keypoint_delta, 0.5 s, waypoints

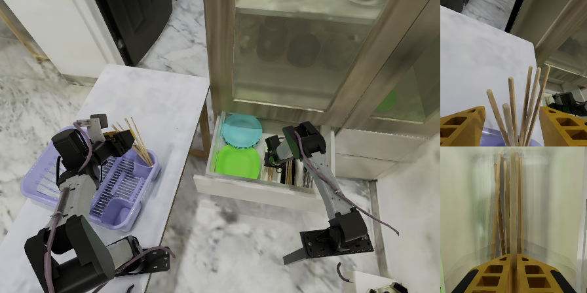R 237 1199 550, 4 95 32, 98 3 -19, 3. L -324 691 424, 35 40 84, 89 -41 -18, 51. Camera 860, -2 88 47, 100 2 0

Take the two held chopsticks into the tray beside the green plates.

R499499502505500501496499503 L500500500497501500505498499
